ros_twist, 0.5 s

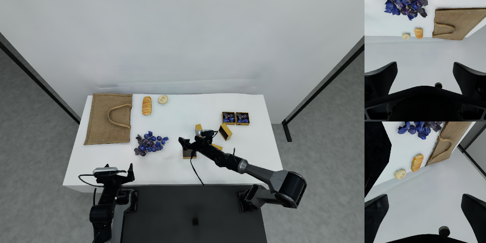R 260 -4 276, 62 62 -47, -33 76 57, 100. L 115 311 300, 86 3 -51, -4 100 -1, 100. Camera -116 29 1141, 48 0 -88, 0 -100 0

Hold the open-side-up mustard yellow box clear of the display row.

right_twist: {linear: {x: 0.007, y: 0.031, z: -0.109}, angular: {x: -0.20, y: 0.07, z: -0.17}}
right_gripper: {position: 0.100}
left_twist: {linear: {x: 0.000, y: 0.000, z: 0.000}, angular: {x: 0.00, y: 0.00, z: 0.00}}
left_gripper: {position: 0.100}
